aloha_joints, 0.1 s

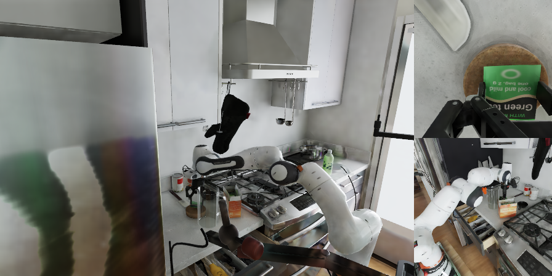R joints -10 51 28 -57 -16 108 -120, 773 97 57, 2 9 -100, -75 -66 -7, 64. Camera -157 953 782, 68 -69 -25, -71 -70 0
[-0.181, 0.896, 0.496, -1.003, -0.286, 1.878, -2.091, 0.72]

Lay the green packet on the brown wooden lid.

[-0.171, 0.945, 0.509, -0.947, -0.272, 1.841, -2.132, 0.26]
